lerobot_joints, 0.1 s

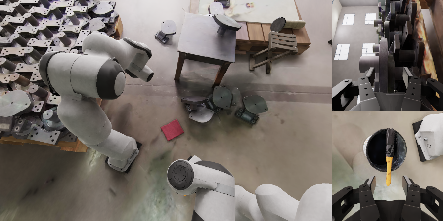R joints -52 27 144 -143 -8 104 75, -19 -40 278, -11 -29 -95, -32 -90 31, 47. L joints 0 12 11 -138 113 107 -108, 518 683 268, 30 95 -3, -2 -2 -100, 49. Camera 34 100 960, 31 14 -94, 40 -92 0
{"right_j1.pos": -51.9, "right_j2.pos": 27.2, "right_j3.pos": 143.9, "right_j4.pos": -143.0, "right_j5.pos": -7.8, "right_j6.pos": 103.7, "right_j7.pos": 75.1, "right_grip.pos": 55, "left_j1.pos": -0.3, "left_j2.pos": 12.0, "left_j3.pos": 11.0, "left_j4.pos": -137.8, "left_j5.pos": 113.1, "left_j6.pos": 107.0, "left_j7.pos": -107.7, "left_grip.pos": 58}

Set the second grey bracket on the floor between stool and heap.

{"right_j1.pos": -51.9, "right_j2.pos": 27.2, "right_j3.pos": 143.9, "right_j4.pos": -143.0, "right_j5.pos": -7.8, "right_j6.pos": 103.7, "right_j7.pos": 75.1, "right_grip.pos": 55, "left_j1.pos": -1.6, "left_j2.pos": 7.9, "left_j3.pos": 10.0, "left_j4.pos": -141.2, "left_j5.pos": 111.5, "left_j6.pos": 108.0, "left_j7.pos": -104.8, "left_grip.pos": 58}
